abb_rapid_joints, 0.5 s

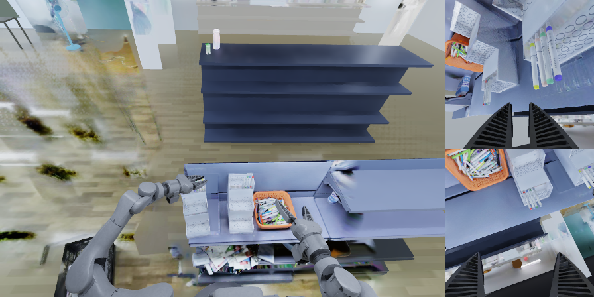R joints -112 -56 125 -166 -3 21 66, 347 -260 547, 93 3 -36, 10 94 32, 119. L joints 2 77 30 -119 100 -48 20, 592 114 405, 55 -68 -49, 79 62 2, 27. Camera -58 57 1309, 70 -5 -71, -5 -100 2
T_ROB_R: MoveAbsJ [-111.7,-55.6,125.3,-166.4,-3.0,21.5,65.5], vmax, fine, tool0;
T_ROB_R: g_MoveTo 118.6;
T_ROB_L: MoveAbsJ [2.2,77.1,29.7,-119.3,99.9,-48.2,20.2], vmax, fine, tool0;
T_ROB_L: g_MoveTo 27.2;

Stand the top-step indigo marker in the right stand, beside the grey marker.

T_ROB_L: MoveAbsJ [17.1,86.6,19.0,-111.1,105.2,-39.7,35.3], vmax, fine, tool0;
T_ROB_L: g_MoveTo 28.8;
